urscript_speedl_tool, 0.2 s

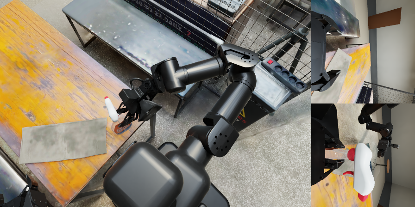R -158 802 234, -69 51 -51, -59 1 81, 35. L -547 806 -8, -56 25 79, 81 0 58, 105. Camera 954, 0 93 37, 100 0 0

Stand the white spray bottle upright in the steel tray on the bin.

speedl(in_tool([0.032, 0.053, -0.103, -0.20, 0.01, 0.11]), a=5) # right
rq_move(255) # right
speedl(in_tool([0.000, 0.000, 0.000, 0.00, 0.00, 0.00]), a=5) # left
rq_move(0) # left
